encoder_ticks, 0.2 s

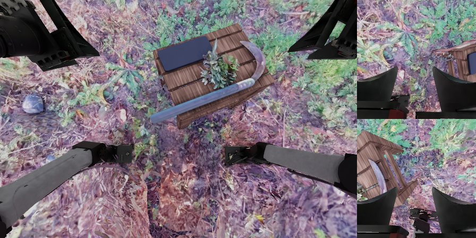R joints -17 85 98 -74 -21 -4, 310 -346 254, 54 20 -82, -6 -96 -28, 77. L joints -6 66 78 -59 2 -20, 277 262 272, 67 -12 -73, 12 -96 27, 78. Camera 58 0 547, 18 1 -98, 1 -100 -1
1853,3019,3167,1209,1814,2007,77,1976,2799,2941,1372,2075,1818,78

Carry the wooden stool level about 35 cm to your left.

1829,2996,3092,1278,1707,2052,73,1891,2712,2805,1481,2013,1662,72
